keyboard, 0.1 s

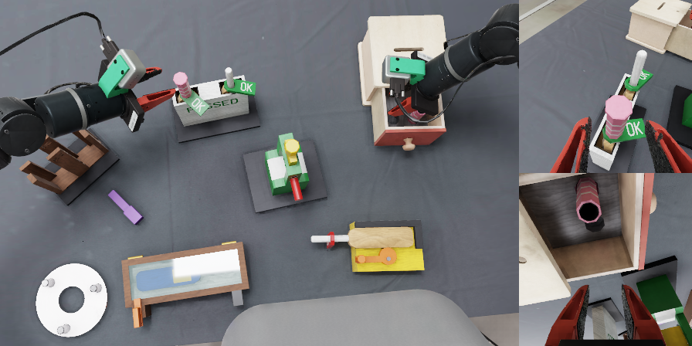R 255 787 310, -43 90 -6, -11 -12 -99, 34. L -163 696 305, 71 50 49, 57 -1 -82, 38. Camera 921, 0 98 22, 100 0 0

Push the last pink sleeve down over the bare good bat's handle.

R> d18 f4 w1 i2 q2 l3 L> x1
